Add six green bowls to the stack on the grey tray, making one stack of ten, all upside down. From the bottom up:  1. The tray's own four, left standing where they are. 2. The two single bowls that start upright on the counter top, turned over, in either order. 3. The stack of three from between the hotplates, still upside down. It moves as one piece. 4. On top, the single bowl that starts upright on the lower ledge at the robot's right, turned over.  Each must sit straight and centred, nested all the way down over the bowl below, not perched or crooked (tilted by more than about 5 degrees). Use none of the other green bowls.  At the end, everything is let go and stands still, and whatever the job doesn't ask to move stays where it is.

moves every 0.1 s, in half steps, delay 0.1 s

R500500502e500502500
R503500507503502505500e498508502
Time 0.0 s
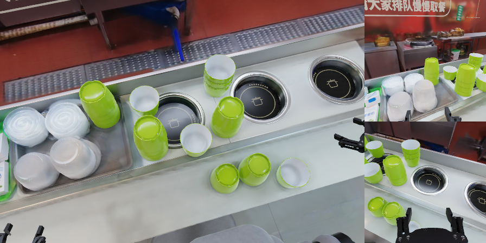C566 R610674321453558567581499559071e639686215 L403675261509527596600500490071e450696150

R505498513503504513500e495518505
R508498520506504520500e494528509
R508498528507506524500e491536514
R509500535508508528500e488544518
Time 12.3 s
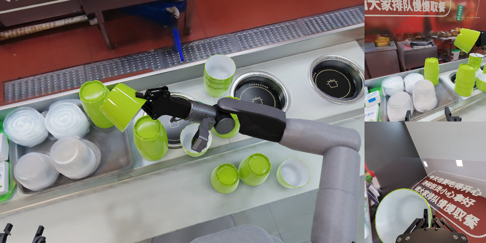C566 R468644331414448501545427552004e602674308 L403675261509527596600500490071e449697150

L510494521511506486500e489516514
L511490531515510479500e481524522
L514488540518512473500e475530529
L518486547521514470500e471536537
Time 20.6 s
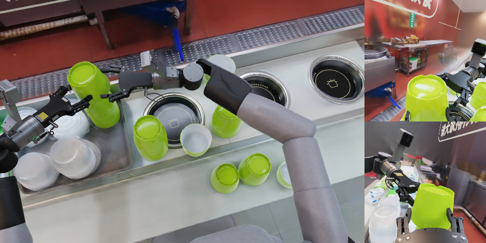C566 R439670357400499492493487599071e568665313 L425673354561521577579490440071e403683227

R482512480492498498500 L516502503503504503500
R480512479492498498500 L514502503503504503500
R482512480494498499500 L516500503503504503500
R482510480494498499500 L518500504502504502500
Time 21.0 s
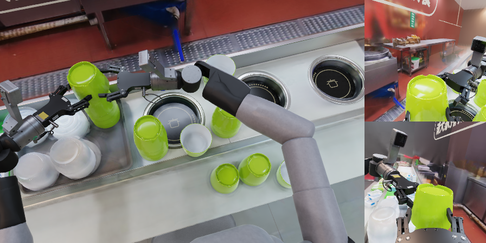C566 R437671358400499495495491599071e568666313 L424674355559521578580493441071e403683227

R482510478494498499500 L518500504502504502500
R485508476 L518498502
R485508476496496499500 L518498502502504500500
R484508478 L518498502504504501500
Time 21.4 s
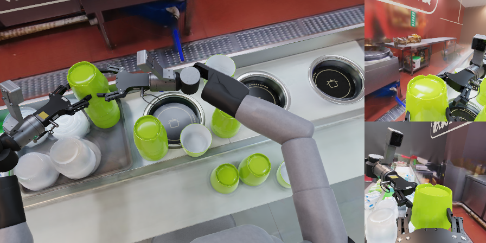C566 R436672358400499498498494600071e568666313 L423675355558522578581495441071e403683227

R485508476496496499500 L518498502503504503500
R485510476494496499500 L518500502
R485508476496496499500 L518498502
R485508476496496499500 L518498502502504502500
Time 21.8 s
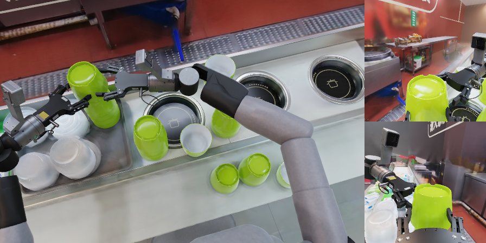C566 R436672359400499500500496600071e568666313 L423675356557523579581497442071e403683227

R483508476496496499500 L518500502
R483508476496496499500 L518498504503504503500
R483506476496496499500 L518498504
R483506476496496499500 L518500502
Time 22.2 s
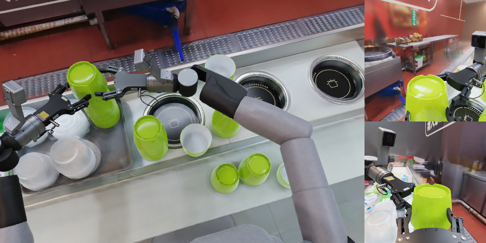C566 R435673360400500502502498600071e567666313 L422676356556523579582499442071e403683227

R485506474496494499500 L520498502
R486506472498494500500 L520498500
R488506473498494500500 L520498500
R488506473500492500500 L520496500
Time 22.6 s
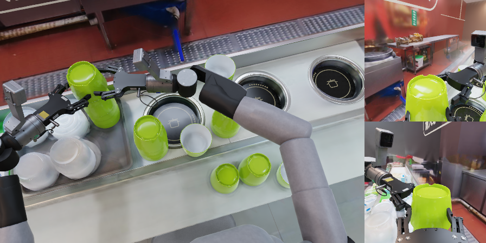C566 R434673360400500503503499600071e567666313 L422676357556523580582499443071e403683227

R488506473500492500500 L521496498
R488504473500494500500 L521496498
R488504473498494500500 L521496498
R488504471498492500500 L523496499
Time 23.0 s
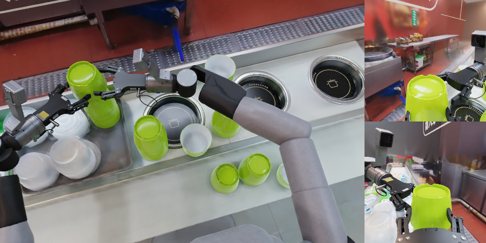C566 R434673360400500503503499600071e567667313 L422676357556523580582499443071e403683227

R488504471500492500500 L523496499
R488504471500492500500 L523496499
R490516473500492500500 L523506499502506500500
R490526473500492500500 L522516501
R490534473498494500500 L522522501
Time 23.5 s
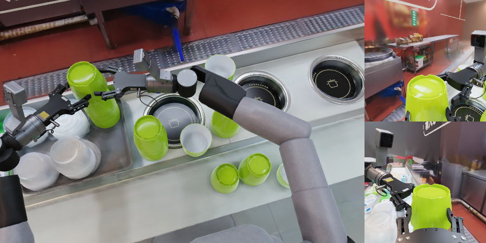C566 R435675360400500502502499600071e567667313 L422678357556523580582500442071e403684227

R490534473498494500500 L522522501
R490534473500492498500 L522524501
R488536473500492498500 L522524501
R488536473498494500500 L522524501
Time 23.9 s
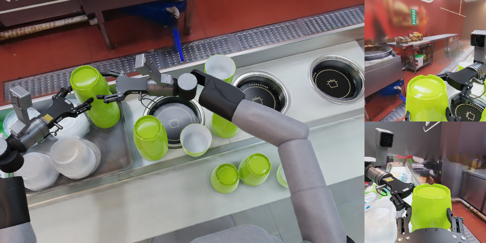C566 R435680360400500502502499600071e566670313 L422683357556523580582501442071e404685226

R488536473498494500500 L523526499
R488536473498492498500 L523526499
R488536473500492498500 L521526498
R488534473500494500500 L522524501
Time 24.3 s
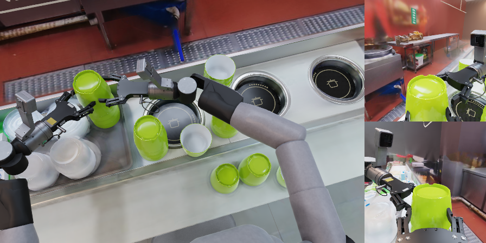C566 R435685360400500502502500600071e565672312 L422688357556523580582501442071e404687226

R488536473498494500500 L522526501
R488530473498494500500 L522520501
R488526473500492500500 L523516499
R492516482500492500500 L515506499
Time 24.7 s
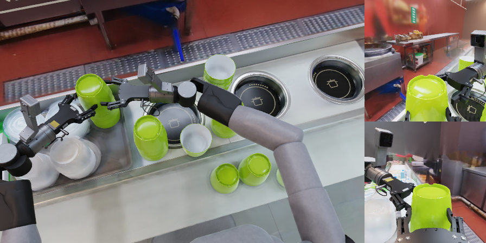C566 R435689360400499503503500600071e565675312 L422693357556524580582501442071e404688225

R494512488498494498500 L508502500
R501508494 L500502498
R508508500 L495504495
R516504502 L488502489
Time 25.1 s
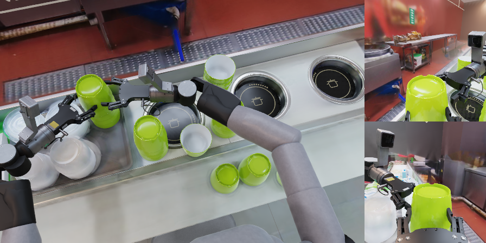C566 R435690360400500500500500600071e564675312 L422693356558522578580500440071e404688225

R523498507 L481498485
R539482507499498494488 L472482471
R552468505498498489488 L466466460
R570450516499498477475 L456452447
